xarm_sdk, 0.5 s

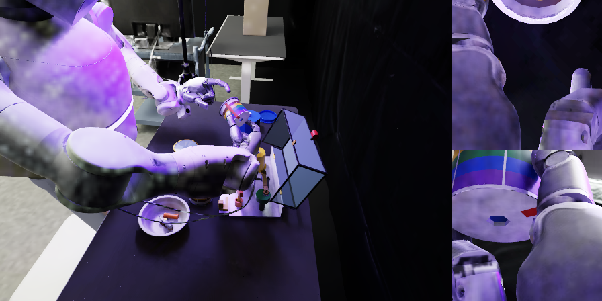R 453 143 198, -54 82 15, -60 -51 62, 68, tips -57 -54 197, -57 -139 202, -27 -77 97, -7 -80 92, 12 -87 82. L 382 230 214, 75 -65 -16, 66 70 26, 81, tips -57 48 190, -59 146 197, -27 81 97, -7 82 90, 12 88 79. Camera 516 -567 653, -10 77 -63, 99 13 0
right.set_servo_cartesian([453.3, 142.6, 197.6, 76.2, 50.2, -157.3])
right.set_gripper_position(618)
right.move_thumb(-57.4, -53.5, 196.7)
right.move_index(-56.8, -139.5, 202.1)
right.move_middle(-27.5, -77.4, 97.5)
right.move_ring(-7.3, -79.9, 92.3)
right.move_little(11.9, -86.8, 81.9)
left.set_servo_cartesian([382.2, 229.7, 214.2, 121.3, 72.4, 79.2])
left.set_gripper_position(729)
left.move_thumb(-57.4, 47.8, 190.1)
left.move_index(-58.6, 145.5, 197.3)
left.move_middle(-26.6, 80.9, 96.5)
left.move_ring(-7.1, 82.1, 89.6)
left.move_little(12.1, 88.3, 79.1)

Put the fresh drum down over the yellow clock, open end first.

right.set_servo_cartesian([468.6, 142.9, 186.9, 113.6, 55.5, -125.7])
right.set_gripper_position(457)
left.set_servo_cartesian([374.8, 217.3, 209.2, 149.0, 58.6, 87.3])
left.set_gripper_position(543)
left.move_thumb(-53.4, 58.8, 191.3)
left.move_index(-53.3, 134.0, 197.9)
